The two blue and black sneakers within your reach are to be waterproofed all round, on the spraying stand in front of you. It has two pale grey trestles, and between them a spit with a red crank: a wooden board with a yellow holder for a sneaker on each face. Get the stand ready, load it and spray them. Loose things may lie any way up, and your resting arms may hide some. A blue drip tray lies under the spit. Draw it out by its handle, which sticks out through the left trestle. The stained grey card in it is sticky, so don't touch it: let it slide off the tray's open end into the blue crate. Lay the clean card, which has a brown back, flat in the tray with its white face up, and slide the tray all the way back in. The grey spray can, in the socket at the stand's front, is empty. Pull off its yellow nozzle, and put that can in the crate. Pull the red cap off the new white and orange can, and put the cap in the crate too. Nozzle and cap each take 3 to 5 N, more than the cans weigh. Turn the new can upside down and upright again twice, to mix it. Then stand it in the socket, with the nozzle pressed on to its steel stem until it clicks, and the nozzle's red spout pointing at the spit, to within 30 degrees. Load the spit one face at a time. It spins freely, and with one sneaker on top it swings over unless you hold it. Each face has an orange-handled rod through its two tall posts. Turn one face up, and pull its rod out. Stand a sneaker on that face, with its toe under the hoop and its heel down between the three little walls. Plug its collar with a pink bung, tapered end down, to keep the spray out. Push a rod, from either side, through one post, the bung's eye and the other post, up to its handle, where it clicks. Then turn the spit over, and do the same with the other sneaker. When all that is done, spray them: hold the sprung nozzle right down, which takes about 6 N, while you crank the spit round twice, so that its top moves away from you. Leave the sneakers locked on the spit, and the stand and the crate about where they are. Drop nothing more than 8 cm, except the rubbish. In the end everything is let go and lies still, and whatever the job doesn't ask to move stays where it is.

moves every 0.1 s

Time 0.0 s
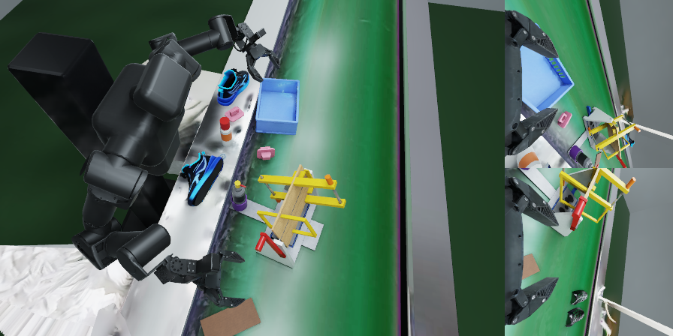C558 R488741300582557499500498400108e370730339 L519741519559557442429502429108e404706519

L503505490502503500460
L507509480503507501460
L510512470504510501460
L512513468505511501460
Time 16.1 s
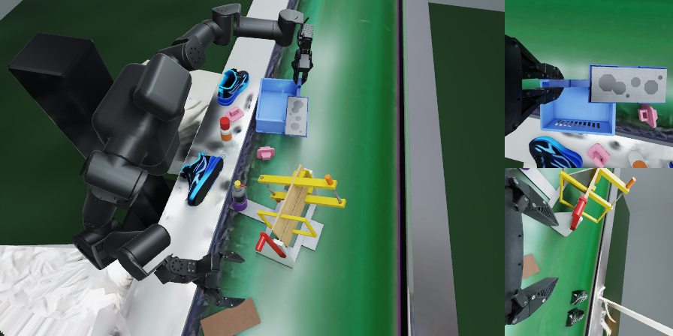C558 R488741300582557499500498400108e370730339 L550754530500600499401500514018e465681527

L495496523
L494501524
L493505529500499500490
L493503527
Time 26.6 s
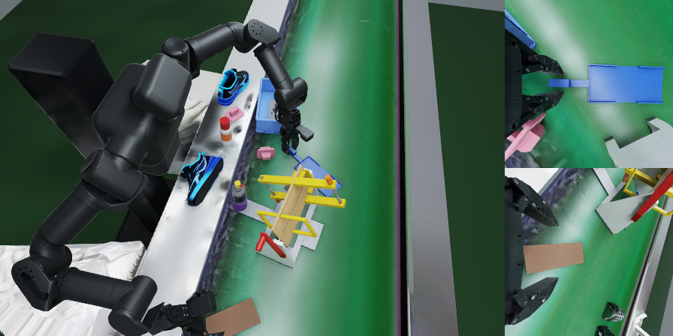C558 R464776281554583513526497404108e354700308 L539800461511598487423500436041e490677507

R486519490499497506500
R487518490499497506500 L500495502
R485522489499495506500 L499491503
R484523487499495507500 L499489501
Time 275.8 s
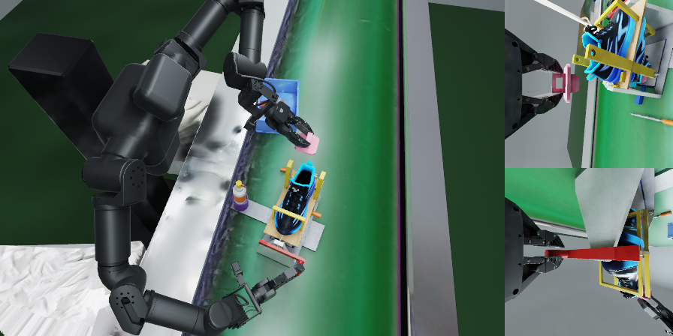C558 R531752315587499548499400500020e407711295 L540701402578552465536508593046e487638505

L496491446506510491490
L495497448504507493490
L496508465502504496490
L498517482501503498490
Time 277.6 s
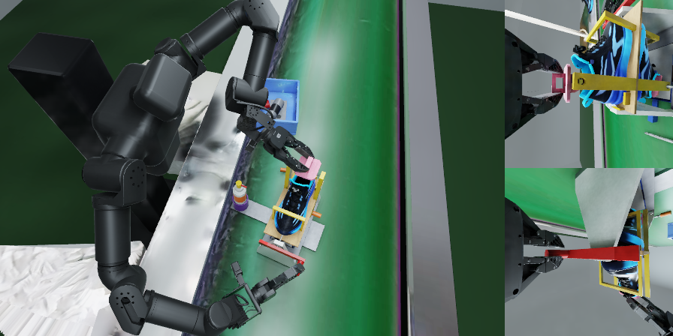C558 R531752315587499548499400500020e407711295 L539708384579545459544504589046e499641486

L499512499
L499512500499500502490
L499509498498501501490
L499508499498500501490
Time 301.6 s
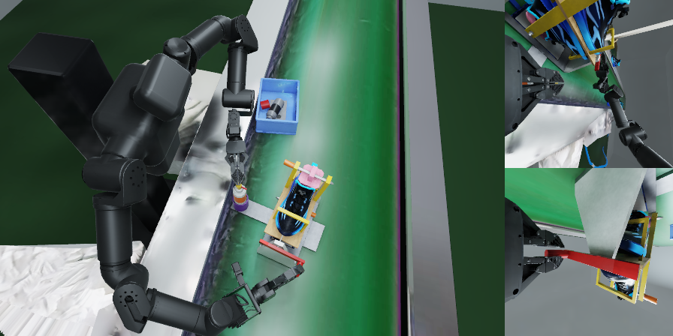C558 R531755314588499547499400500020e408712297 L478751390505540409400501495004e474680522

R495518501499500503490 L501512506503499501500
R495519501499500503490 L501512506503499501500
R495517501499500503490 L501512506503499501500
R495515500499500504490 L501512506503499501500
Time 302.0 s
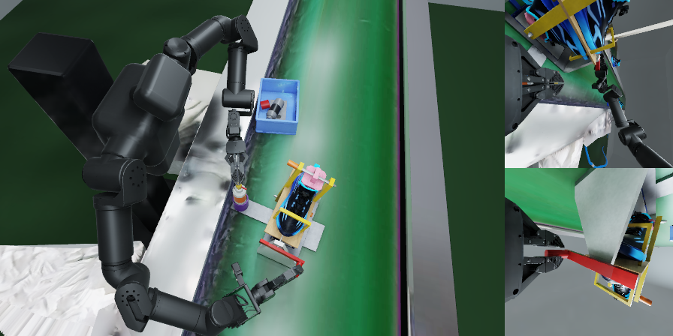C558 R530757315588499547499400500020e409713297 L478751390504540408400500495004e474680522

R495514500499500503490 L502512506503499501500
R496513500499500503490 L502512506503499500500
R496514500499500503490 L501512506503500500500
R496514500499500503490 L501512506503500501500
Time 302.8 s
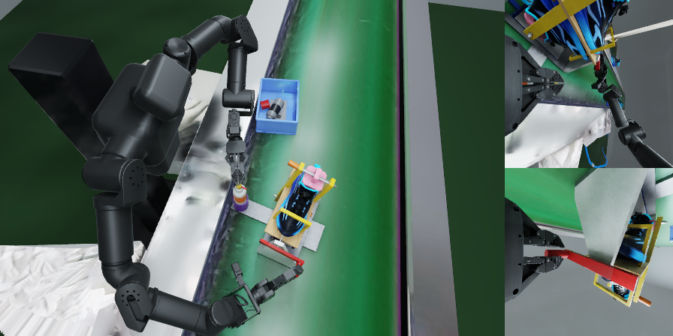C558 R530757315588499547499400500020e409713298 L478751390504540408400501496004e474680522

R487529503499500504490 L501512506503499501500
R479540507499500504490 L501512506503499501500
R473546510500500505490 L501512506503499501500
R476540510500499505490 L501512506504499501500
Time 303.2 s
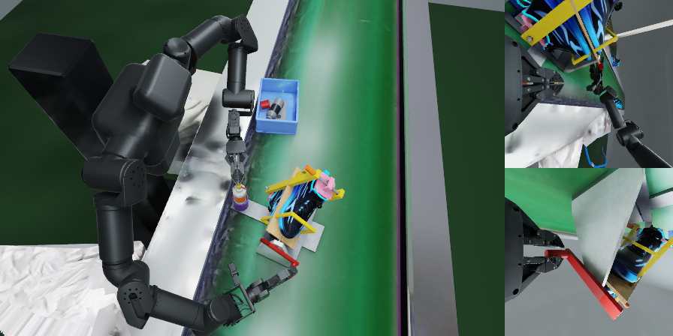C558 R526766316589499546499400500020e408716299 L478751390504540408400500495004e474680522

R472534512500499504490 L502513506504499500500
R469530514499499503490 L502512506503499500500
R470527513499499503490 L501512506503499501500
R468520515499499503490 L501513506503499501500
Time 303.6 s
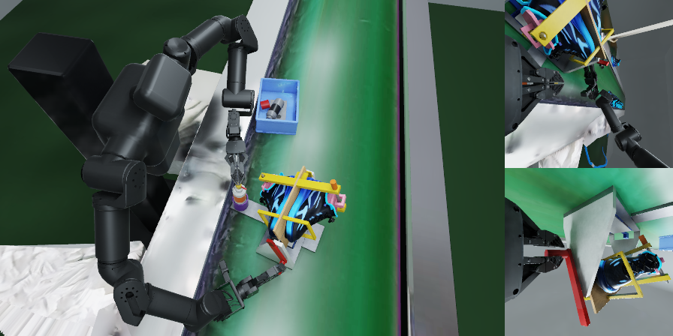C558 R517774321589500546500400500020e402717301 L478751390504540408400500495004e474680522

R465516516499499503490 L502512506503499501500
R468514515500499503490 L502512506503499501500
R469506514 L502512506504499500500
R466501515 L502512506504499500500
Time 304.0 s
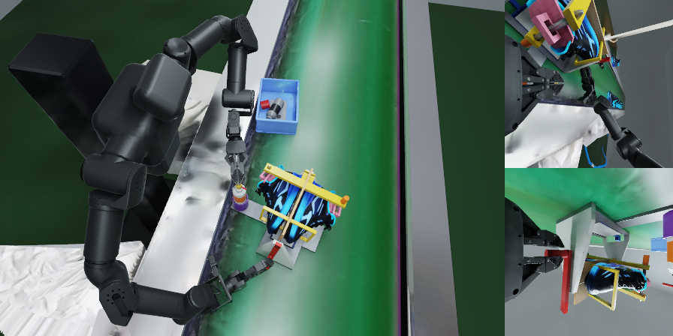C558 R506775326589501546501400500020e392715299 L478751390505540408400500495004e474680522

R470501514 L502512506503500501500
R471492513 L502512506503500501500
R467484515 L502513506503499500500
R469475514 L502512506503499500500
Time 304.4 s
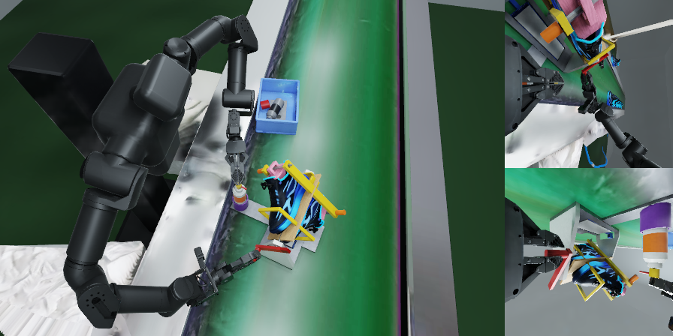C558 R495768332588501547501400500020e381706295 L478751391504540408400501496004e474680522

R474470512e475466486 L502512506504499501500
R483465508e482463485 L502512506504499501500
R490462505 L501512506503499501500
R499462500 L501512506503499500500
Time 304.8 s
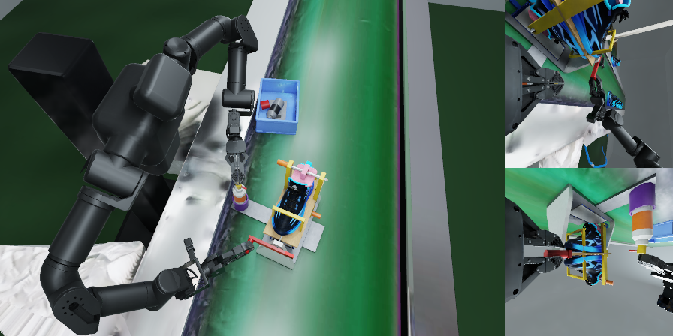C558 R490751335588501547501400499020e376691289 L478751390504540408400500495004e474680522

R506463497 L501512506503499500500
R514467493 L501512506503499501500
R520472490 L501512506503499501500
R523482488498499502490 L501512506503499501500
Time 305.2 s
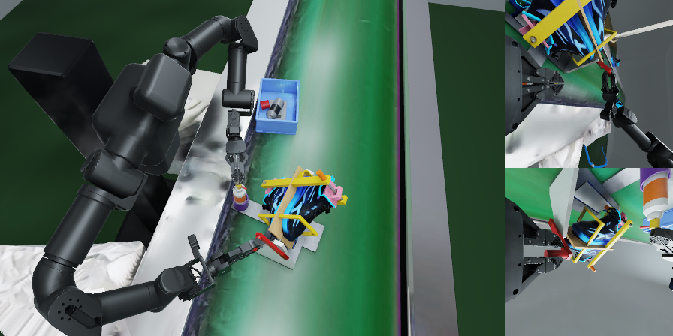C558 R498735331589500546500400499020e382678282 L478751391505540408400501495004e474680522

R524490488498499502490 L501512506504499501500
R517497491 L502512506504499501500
R520502490 L502512506503500501500
R526504487 L501512506503500500500
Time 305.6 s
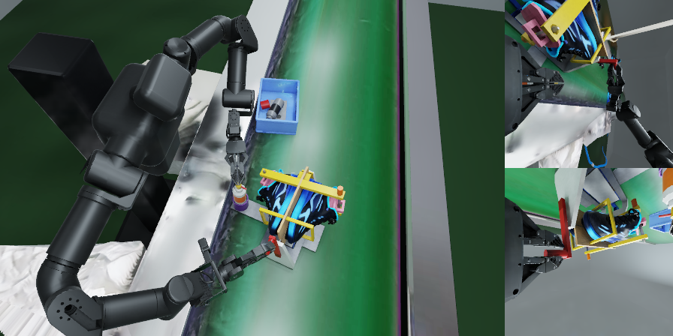C558 R508730326588500547500400500020e384681282 L478751391504540408400500496004e474680522

R523505488 L502512506503499500500
R522512488 L502512506503499501500
R526517486 L501512506503499501500
R523517488 L501512506503499501500
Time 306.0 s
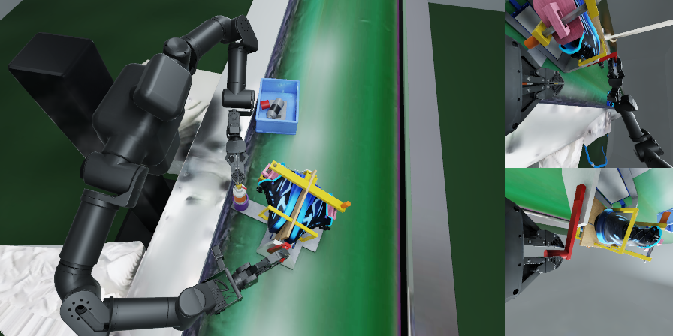C558 R518732321588500547500400500020e388694286 L478751391504540408400500496004e474680522

R521523488 L501512506504499501500
R522530488 L501512506504499501500
R518528489 L501512506503499500500
R513533491 L502512506503499500500
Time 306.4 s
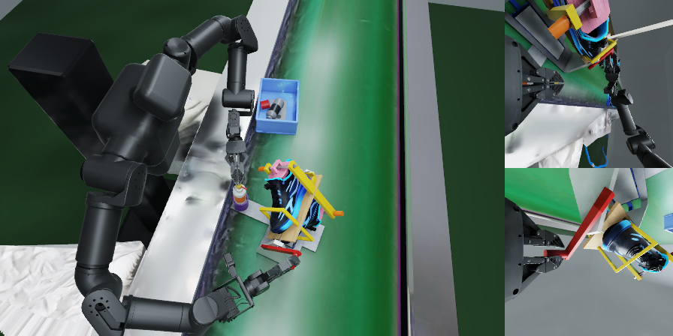C558 R526739317588500547500400500020e396703290 L478751391504540408400501495004e474680522

R512539492 L501512506503499501500
R510537493499501503490 L502512506503499501500
R504540495499501504490 L502512506503499501500
R500545497499500503490 L502512506503499501500
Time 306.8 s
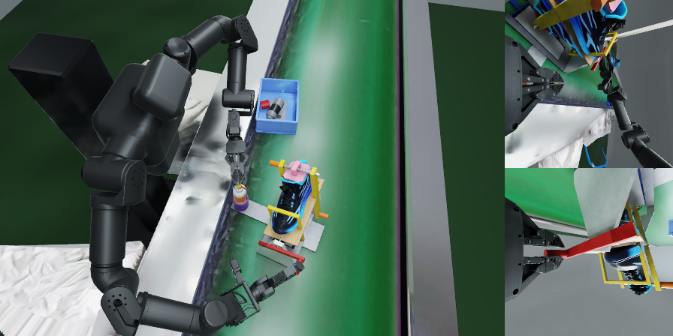C558 R530749315588499547499400500020e404709294 L478751391505540408400501495004e474680522

R498542498499500503490 L501512506503499501500
R492542501500500504490 L501512506503499501500
R487545503499500504490 L501512506504499501500
R486542503499500504490 L501512506504499501500
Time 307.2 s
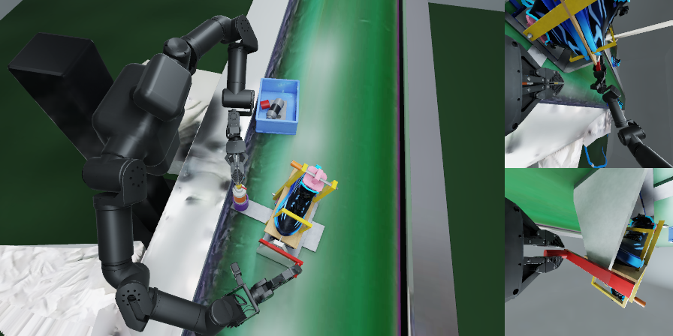C558 R529760315588499547499400500020e409714298 L478751391505540408400500495004e474680522

R479541506499500504490 L502512506503500500500
R474540509499500504490 L502512506503500500500
R475537509500500504490 L502512506503499501500
R470533512500500504490 L501512506503499501500
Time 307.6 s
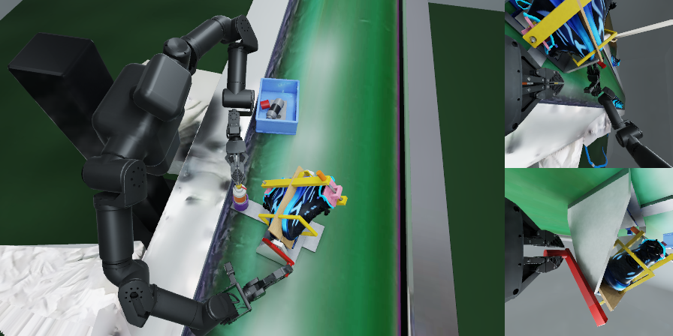C558 R522770318588499547499400500020e407716300 L478751391504540408400500496004e474680522

R466528514499500504490 L501512506503499501500
R469524512500499504490 L501512506503499501500
R468516513 L502512506503499501500
R465512514 L502512506504499500500
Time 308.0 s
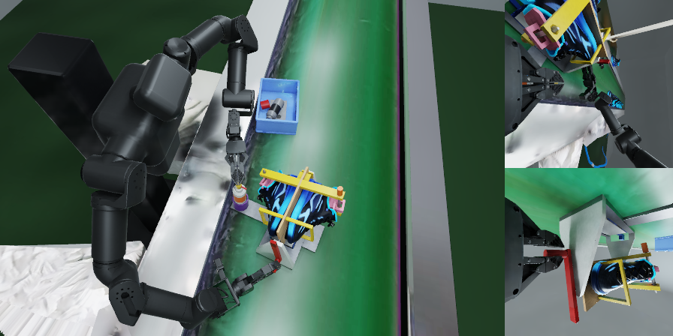C558 R514775323588500547500400500020e400717301 L478751391504540408400500496004e474680522

R468510513 L502512506504499500500
R470503512 L501512506503499501500
R467498513 L501512506503499501500
R471498511 L502512506503499501500
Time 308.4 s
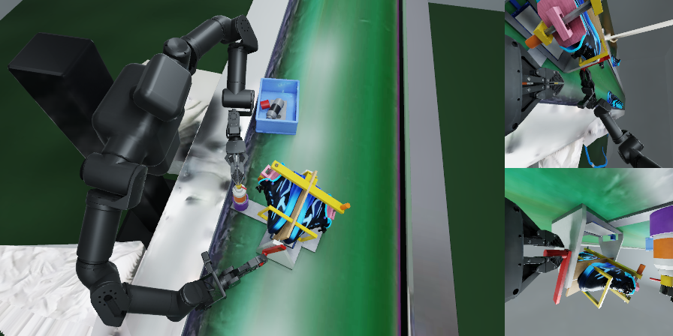C558 R501773329588500547501400500020e387712298 L478751391504540408400500495004e474680522

R472490511 L502512506503499501500
R470481512 L502512506503499501500
R472472511 L502512506503499501500
R478467508 L501512506503499500500
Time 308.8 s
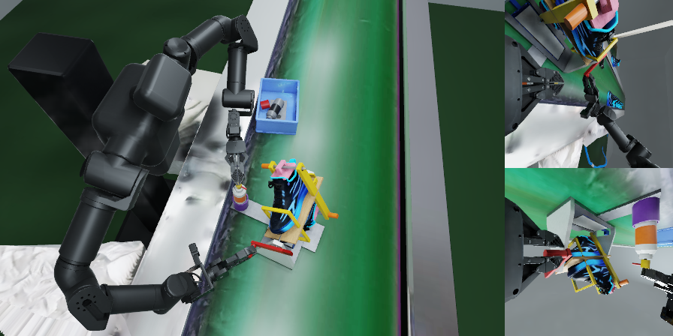C558 R491762334588501548501400499020e378701293 L478751391504540408400500495004e474680522

R487464504e486462483 L501512506503499500500
R494462501e494460483 L502512506504499501500
R504463496 L501512506504500501500
R511465493 L501512506503500501500
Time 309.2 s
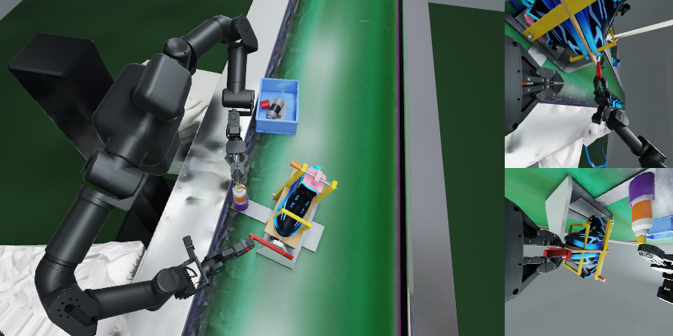C558 R491744334588500548501400499020e377686286 L478751391504540408400500495004e474680522

R519470489 L502512506503499500500
R523475487 L502512506503499500500
R525486486497500502490 L501512505503499501500
R526494486498500502490 L501512505503499501500
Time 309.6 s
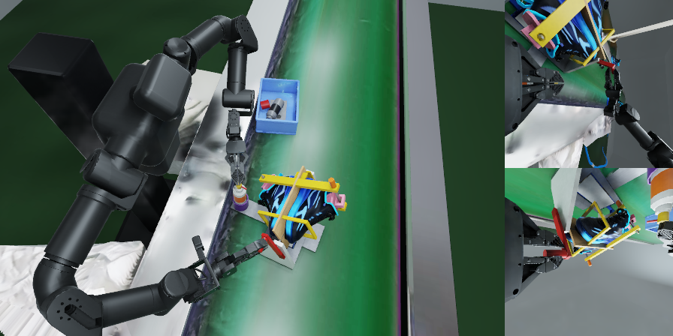C558 R502732329588500547500400499020e384678282 L478751391504540408400501495004e474680522

R520498489 L501512506503499501500
R522504488 L501512506503499501500
R527507485 L501512506504499501500
R523508487 L501512506504499501500
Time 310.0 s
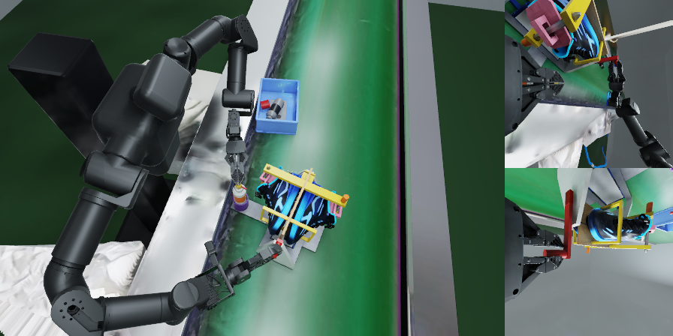C558 R512730324588500547501400499020e385687284 L478751391504540408400500495004e474680521

R522515487 L502512506503500500500
R526520486 L502512506503500500500
R522520487 L502512506503499501500
R519526489 L501512506503499501500
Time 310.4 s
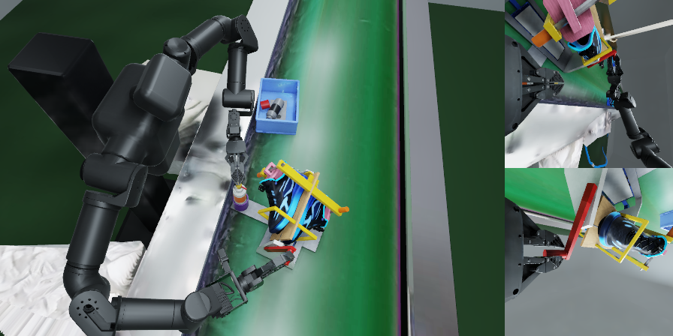C558 R522734319588500547500400500020e391698288 L478751391504540408400500496004e474680521

R520532488 L501512506503499501500
R516530489 L501512506503499501500
R511534492 L502512506503499500500
R510540493 L502512506504499500500
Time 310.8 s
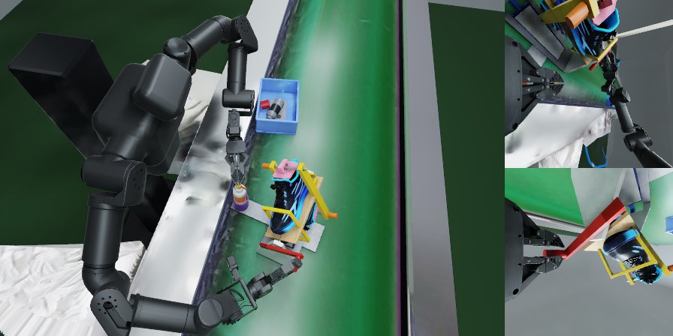C558 R528743316588500548499400500020e400706292 L478751391504540408400501496004e474680522

R507538494499501503490 L501512506504499501500
R501540496499501503490 L501512506503499501500
R498544498 L502512506503499501500
R496542498499500504490 L502512506503499501500
